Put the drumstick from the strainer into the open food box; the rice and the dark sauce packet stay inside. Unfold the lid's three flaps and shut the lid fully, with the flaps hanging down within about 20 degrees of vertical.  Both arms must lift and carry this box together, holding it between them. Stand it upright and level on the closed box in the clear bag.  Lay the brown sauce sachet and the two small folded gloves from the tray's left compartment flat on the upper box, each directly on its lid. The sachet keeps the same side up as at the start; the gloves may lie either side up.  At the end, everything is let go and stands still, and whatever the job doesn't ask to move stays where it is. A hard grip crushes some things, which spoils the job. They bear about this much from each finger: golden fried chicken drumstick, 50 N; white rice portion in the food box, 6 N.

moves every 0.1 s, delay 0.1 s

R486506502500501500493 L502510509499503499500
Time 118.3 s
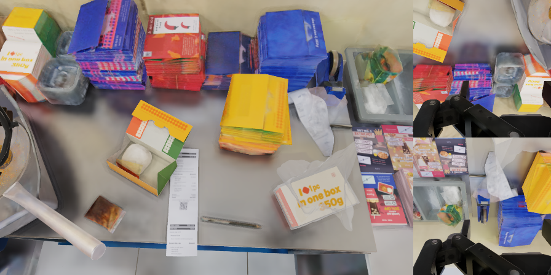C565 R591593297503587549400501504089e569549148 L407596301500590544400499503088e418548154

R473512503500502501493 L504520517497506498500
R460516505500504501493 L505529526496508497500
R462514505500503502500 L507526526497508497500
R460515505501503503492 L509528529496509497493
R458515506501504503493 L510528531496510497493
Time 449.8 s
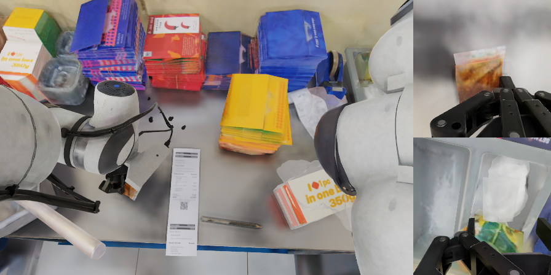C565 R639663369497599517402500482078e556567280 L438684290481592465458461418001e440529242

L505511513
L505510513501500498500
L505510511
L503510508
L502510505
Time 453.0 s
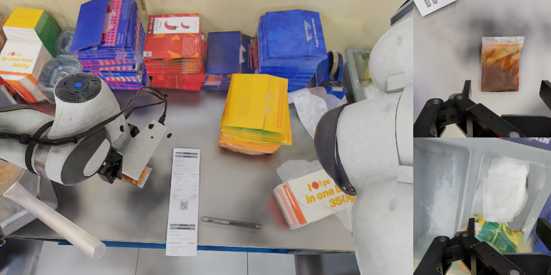C565 R639663369497598517402500482078e556567280 L444673306497600498461497408084e422524232

L502494492502499497500
L501496494
L501497493
L501497493
L502496495
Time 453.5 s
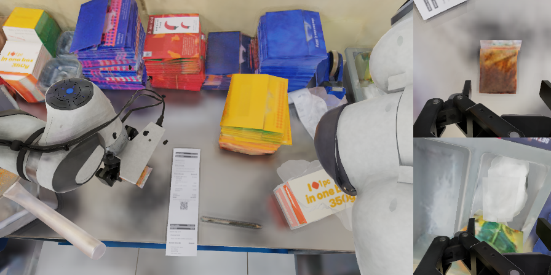C565 R638663369497598517402500482078e556566280 L444672305499600500461500408084e419523229

L502497497
L501498499
hold
hold
hold
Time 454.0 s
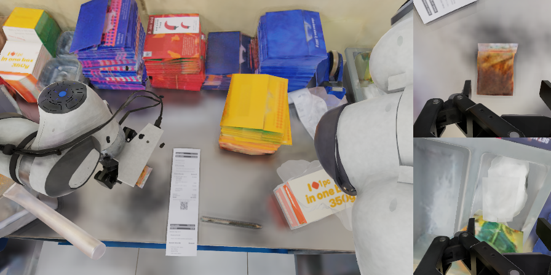C565 R638663369497598517402500482078e556566280 L445671303502600501462502408084e416523227

L499501501
hold
hold
hold
hold
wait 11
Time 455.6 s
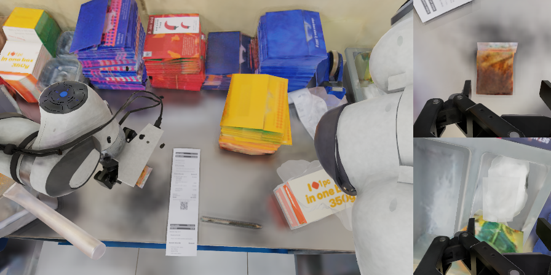C565 R638663369497598517402500482078e556566280 L444671303501600501462501408084e416523228

hold
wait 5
R499511500 L500512501
R499522500 L500523503499500501500
R499522500 L500523503
R500525500 L500527506
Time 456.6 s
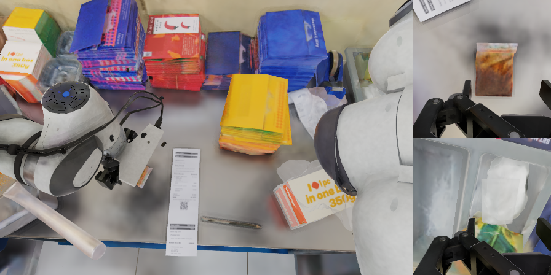C565 R638666369497599517402500482078e556567280 L445673303501600499463500407084e419523229

R502524502e494522509 L499527508
R503523503e493525509 L499525508
R505519503 L499518507
R506519502 L499515507
R505518503 L500512506
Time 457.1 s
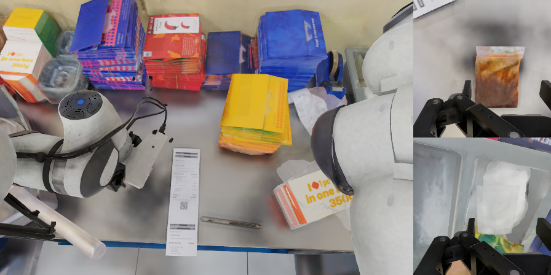C565 R637672368495598518402498482078e556569281 L445682303499600498462497407084e431526236

R505517504 L500511506
R504515504e491526508 L498509505
R505515505e491527508 L496509505
R505516504 L494509505
R505516503499500497500 L494510506
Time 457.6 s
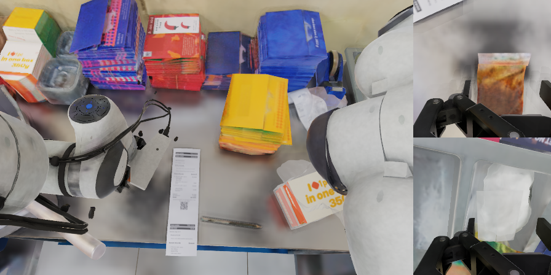C565 R637676368495598519402498483078e555572282 L446685303499600497462497408084e437527239

R504513504498499497500 L493508506
R503510504499499497500 L493506506
R503507505e491523506 L493503506
R502505506e492522505 L494501505503500499500
R503505505 L495500505503500499500
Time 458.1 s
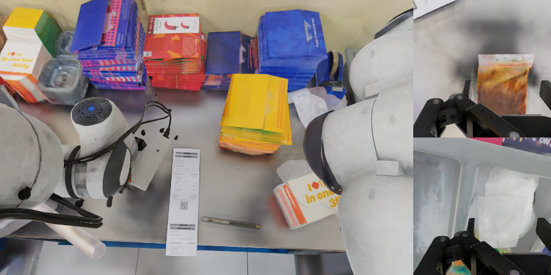C565 R637678368495598519402498482078e555574283 L446688303499600497462497408084e440529241

R502505504498500498500 L495500505503500499500
R502506503498500498500 L495500503
R503508502498500498500 L496501501
R504508499498500498500 L498501499
R504507498 L499500498
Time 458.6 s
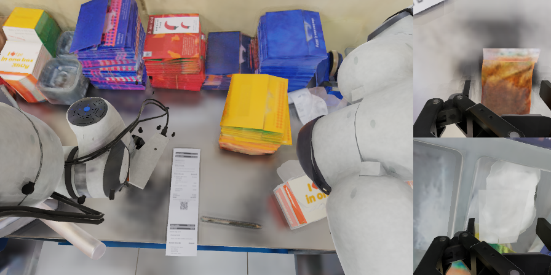C565 R637678369496598519402500481078e553577284 L445688305500600500462499407084e440529242

R503503498 L500500497
L500500497
R500497500 L500500498
R499497500
R499498500
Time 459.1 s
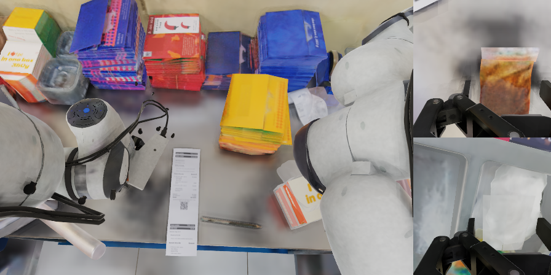C565 R638680369498599517402501481078e553580285 L444688305499600500462499408084e440529242

R498499500
R498499500
R498499500
R498499500
R498499500
R498499500
R498499500
R498499500
R498499500
hold
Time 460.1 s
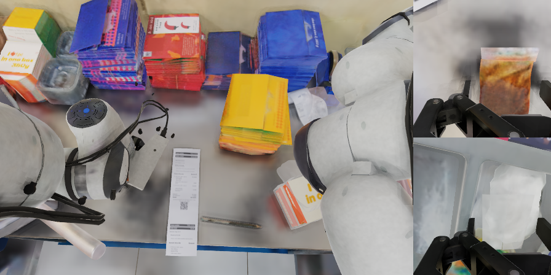C565 R638680369498598517402501482078e553580285 L444688305499600500462499408084e440529242

hold
hold
R501500498
R501500498
R501500498
R501500498499500499460 L501499500500500500460
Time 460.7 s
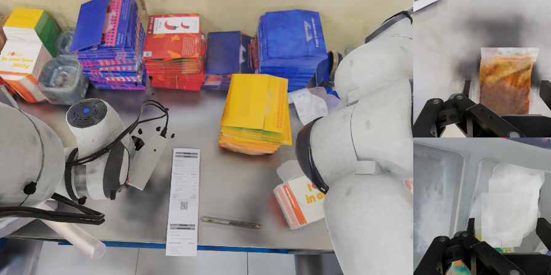C565 R638680369497598518402500482078e553579284 L444688305499600500462499408084e440529242

R501500498499500499460 L501499500500500500460
R501500498499500499460 L501499500500500500460
R501500498499500499460 L501499499500500500465
R501501498499500499466 L499502497499500500472
R501502497499500499473 L499502497499500500474
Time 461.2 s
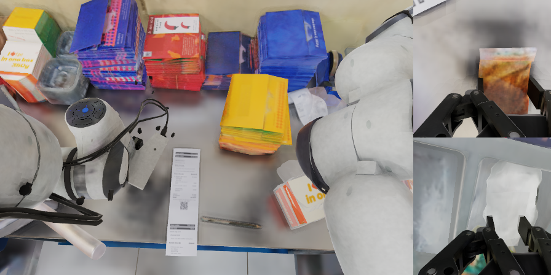C565 R638679369497598518402500482035e553579284 L445687305500600500462500408056e439529242

R501502497499500499473 L499501498499500500474
R501502497499500499473 L499501498499500500474
R501502498 L499501498
R500502498 L499501498
R500502498 L499501498
L499501498
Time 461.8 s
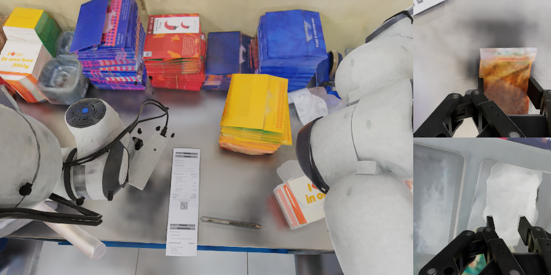C565 R638679369497598518402500482035e553578284 L445687305500600500462500408056e438528241

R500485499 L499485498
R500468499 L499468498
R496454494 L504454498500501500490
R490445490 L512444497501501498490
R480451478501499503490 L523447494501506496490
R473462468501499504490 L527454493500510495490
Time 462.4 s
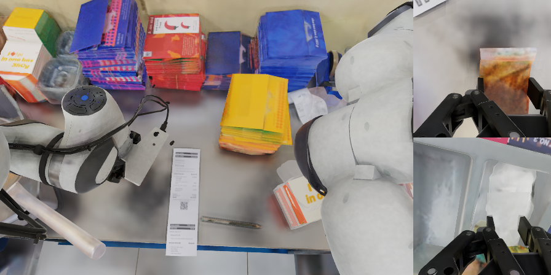C565 R639670367500599516402503482035e550575282 L444678306496600500458498409056e428525235

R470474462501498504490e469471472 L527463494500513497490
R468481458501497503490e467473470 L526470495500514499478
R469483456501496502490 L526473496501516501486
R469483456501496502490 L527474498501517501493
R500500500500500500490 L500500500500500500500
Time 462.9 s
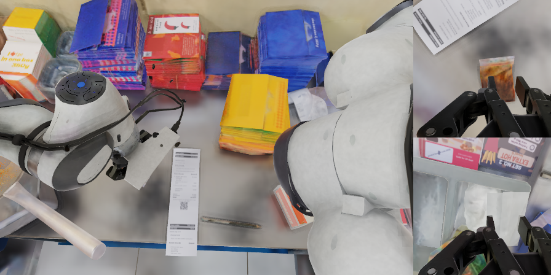C565 R629662355499599515402502481035e540567274 L454666302502600499444500417030e413523226

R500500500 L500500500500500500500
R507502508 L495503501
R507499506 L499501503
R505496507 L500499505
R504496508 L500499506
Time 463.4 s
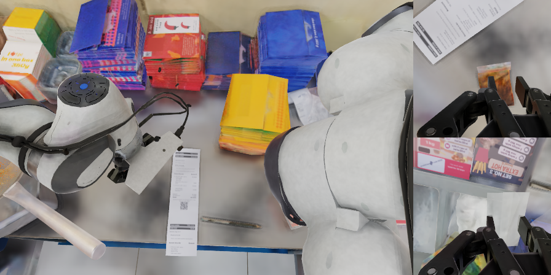C565 R627662351498599514402501481035e537565272 L455665300502600498442499418030e411523225

R504496508 L500499506
R496491496501498500490 L496504508502497501519
R488487483 L492509511502496501519
R479483471501497500490 L487514512502494502518
R477484470501497501490 L487515511501494502500
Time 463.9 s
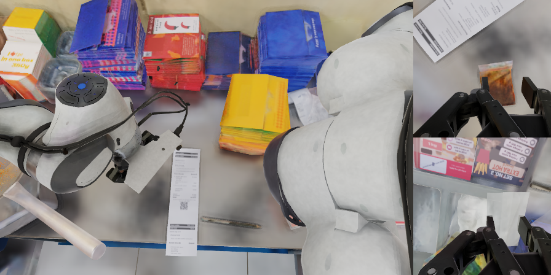C565 R627661350500599514402502481035e536564270 L455665301503600499443500418047e412523225

R471484464502496502490 L487518510501493502520
R471484461502495502490 L487519511501493502520
R471484457502495502490 L486521512501493503518
R476486463502496502490 L487518510501495503500
R474487463502496503490 L488519510501495503515
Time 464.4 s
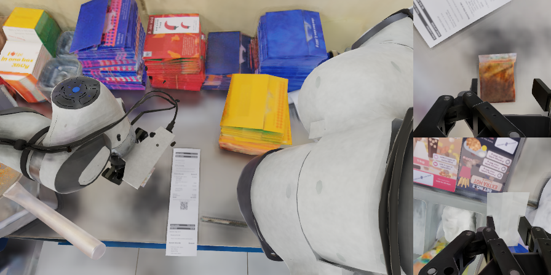C565 R618656339500599514402503478035e527560260 L450670303502600500450501413069e417523228

R474487462502496503490 L489519511501495503515
R473485458502495503490 L488520512501495503514
R476487465502496502490 L489518511502497503500
R474488463502495503490 L491519510502498503500
R473488462502495503490 L494519509501499503500
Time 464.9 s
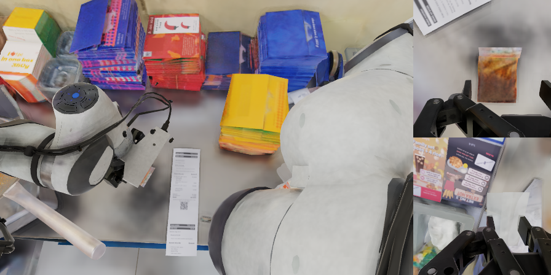C565 R610651327499599515403503476035e519555247 L447676305502600500456501410084e424524233

R471487458501495503490 L495521508501500503500
R475488464501496503490 L497518508501501503500
R475487463501496502490e485496453 L498517509501501504500
R475487462501496501490e484502450 L497516510501501504500
R474485458501496501490 L497515510501500503500
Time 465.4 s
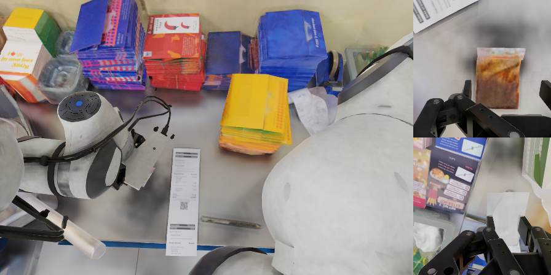C565 R601647315497599516404501472035e513553232 L447681304502600500456501410084e433526236

R478487464501497501490 L496513510
R478486463501497500490 L495513510
R480486463 L495512510
R481485463501498498490 L496512509
R483486466501498497490 L496511509
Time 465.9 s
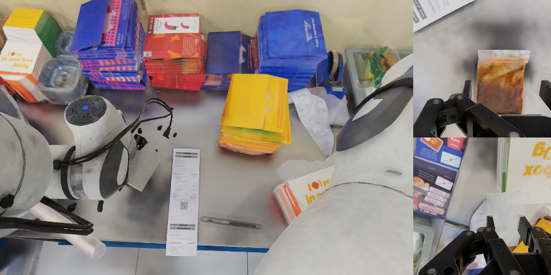C565 R593644305492598516405498468035e510552218 L447685305501600500456501410084e438527239

R488488473501499497490 L496510509
R491496479501500497490 L497507509
R494501483501500497490 L497506509
R495505485 L497505508
R495505488 L497504508
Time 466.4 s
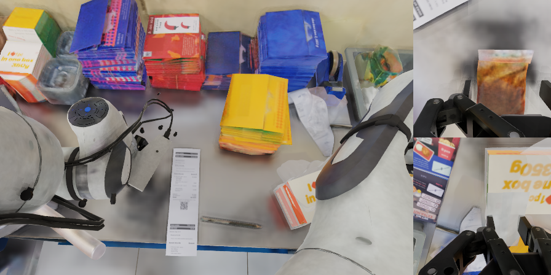C565 R587642296493599515406499466035e505557206 L447687305501600500456500410084e440529240

R495505490 L497504508
R495505493 L497504507
R494505494503500499490 L498503505
R494505495504501499490 L499502502
R495503497504501499490
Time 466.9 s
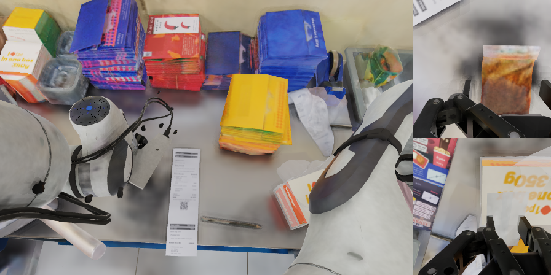C565 R586645293493599513406498465035e505558203 L446687307500600501456501410084e441529242

R496501500505501499490
R498499502505501499490
R498497504505501499490 L501499499
R499497504505501499490e488521494 L501499499
R498497504505501499490e488521494 L501499499
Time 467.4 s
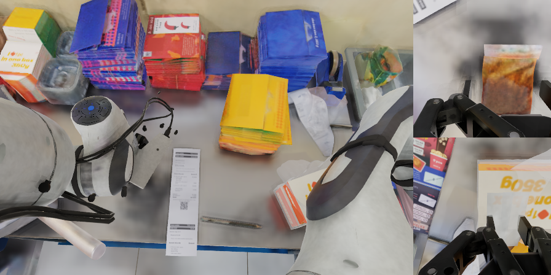C565 R585646291493599513406498465035e505559202 L446688307499600501456500410084e442530242

R499497502504501498490 L501499499
R500498500503500498490 L501499499
R500498499 L501499499
hold
hold
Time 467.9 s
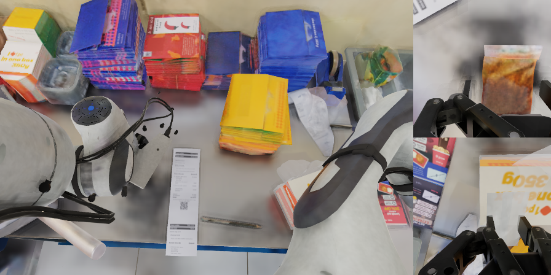C565 R585646292495598517406501467035e502564200 L446688307499600501456501410084e442530242

hold
hold
R499501501
R499501501
R499501501
